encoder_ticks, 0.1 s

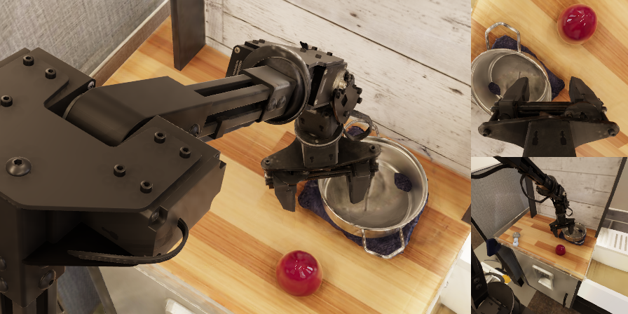R joints -2 17 23 -6 46 -35, 322 -33 36, 6 -10 -99, -59 80 -11, 49. Camera 9 -140 599, 45 29 -85, 53 -85 0
2027,2246,2306,1975,2574,1650,49

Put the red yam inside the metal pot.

2031,2191,2279,1977,2654,1648,50
